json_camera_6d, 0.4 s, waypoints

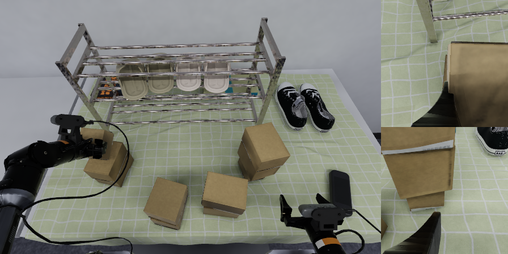R 327 212 604, 1 -49 87, 100 -4 -3, 100. L -303 54 634, 8 -4 100, 99 9 -7, 67. Camera 749, -3 -58 -82
{"right": {"position": [0.327, 0.212, 0.604], "rotation": [-0.053, -0.868, -0.493, 0.999, -0.043, -0.033], "gripper": 0.100}, "left": {"position": [-0.303, 0.054, 0.634], "rotation": [0.083, -0.995, -0.050, 0.993, 0.086, -0.074], "gripper": 0.067}}

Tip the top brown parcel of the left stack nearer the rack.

{"right": {"position": [0.344, 0.203, 0.597], "rotation": [-0.044, -0.927, -0.371, 0.994, -0.003, -0.110], "gripper": 0.100}, "left": {"position": [-0.307, 0.045, 0.632], "rotation": [-0.054, -0.925, -0.377, 0.998, -0.065, 0.016], "gripper": 0.065}}
